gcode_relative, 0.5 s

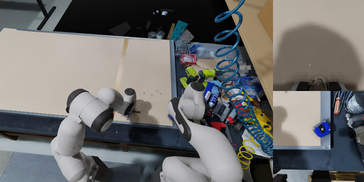R 330 -301 264, -1 2 -100, 0 -100 -2, 78. L 425 36 14, -1 -1 -100, 100 -1 -1, 25. Camera -127 -40 1154, 55 3 -83, 9 -100 2

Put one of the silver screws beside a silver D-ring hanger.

T2 G91 G1 X0.4 Y0.1 Z-0.2 A0.3 B0.1 C-0.3 S35.0
